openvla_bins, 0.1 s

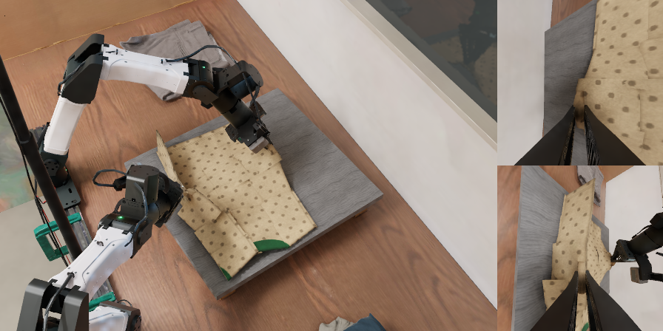R -164 51 1287, 30 -29 91, 51 -76 -40, 11. L 43 -55 1394, 62 61 50, -74 66 11, 12. Camera 1221, 0 -61 -79

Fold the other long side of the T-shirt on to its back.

129 129 130 133 132 125 0 129 131 133 121 119 135 0
